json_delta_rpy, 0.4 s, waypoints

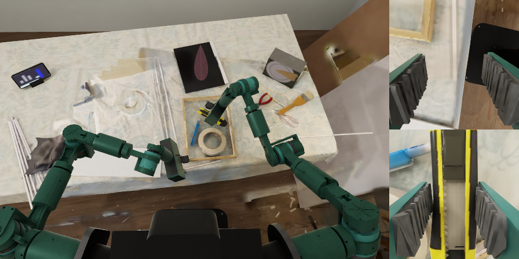R 546 -107 60, 13 21 -97, 85 -53 -1, 35. L 308 29 61, 6 -26 -96, -97 -24 0, 47. Camera 2 -15 1155, 40 -1 -92, -1 -100 1

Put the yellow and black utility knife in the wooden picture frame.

{"right": {"position": {"x": 2.7, "y": 0.9, "z": -9.4}, "rotation": {"roll": 0.0, "pitch": -0.3, "yaw": 0.0}, "grip": 0.24}, "left": {"position": {"x": -0.1, "y": -0.2, "z": 0.2}, "grip": 0.58}}
